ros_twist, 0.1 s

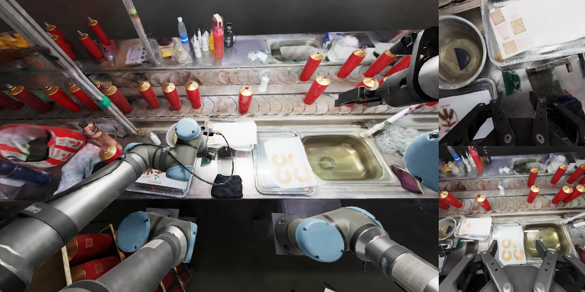R 368 -370 429, 49 0 -87, 0 -100 0, 87. L 326 107 85, 11 -7 -99, -26 -96 4, 64. Camera 48 2 766, 45 4 -89, 4 -100 -3

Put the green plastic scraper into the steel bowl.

right_twist: {linear: {x: 0.000, y: 0.000, z: 0.000}, angular: {x: 0.00, y: 0.00, z: 0.00}}
right_gripper: {position: 0.088}
left_twist: {linear: {x: 0.059, y: 0.007, z: -0.210}, angular: {x: 0.19, y: 0.54, z: 0.48}}
left_gripper: {position: 0.065}
